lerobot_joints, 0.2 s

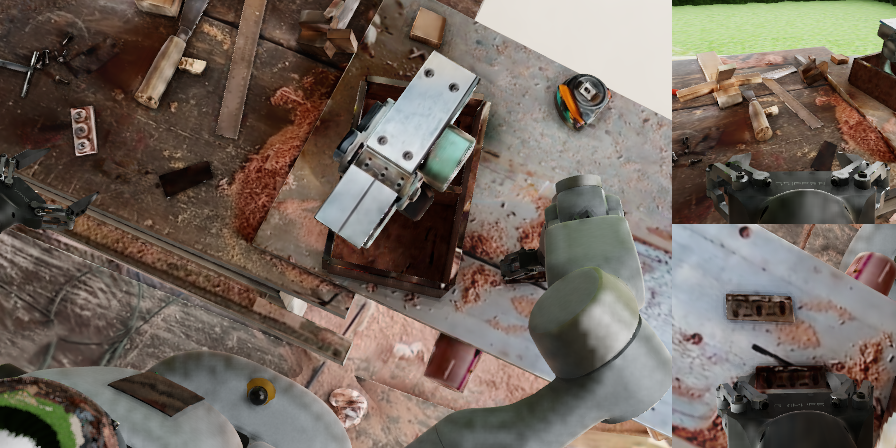R joints -137 -66 38 77 -63 34 20, 484 -366 20, -7 -1 -100, -49 87 3, 85. L joints 128 -73 -74 -137 -28 30 32, 304 329 160, 80 -24 -55, -28 -96 2, 102. Camera 142 -178 1371, 20 10 -97, 43 -90 0
{"right_j1.pos": -136.6, "right_j2.pos": -65.9, "right_j3.pos": 38.4, "right_j4.pos": 77.3, "right_j5.pos": -62.6, "right_j6.pos": 33.9, "right_j7.pos": 19.7, "right_grip.pos": 84, "left_j1.pos": 128.1, "left_j2.pos": -72.5, "left_j3.pos": -74.1, "left_j4.pos": -136.8, "left_j5.pos": -28.5, "left_j6.pos": 30.1, "left_j7.pos": 31.9, "left_grip.pos": 100}

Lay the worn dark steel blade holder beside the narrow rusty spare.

{"right_j1.pos": -136.7, "right_j2.pos": -66.2, "right_j3.pos": 37.9, "right_j4.pos": 77.2, "right_j5.pos": -62.5, "right_j6.pos": 33.4, "right_j7.pos": 19.4, "right_grip.pos": 69, "left_j1.pos": 128.1, "left_j2.pos": -72.5, "left_j3.pos": -74.1, "left_j4.pos": -136.8, "left_j5.pos": -28.5, "left_j6.pos": 30.1, "left_j7.pos": 31.9, "left_grip.pos": 100}
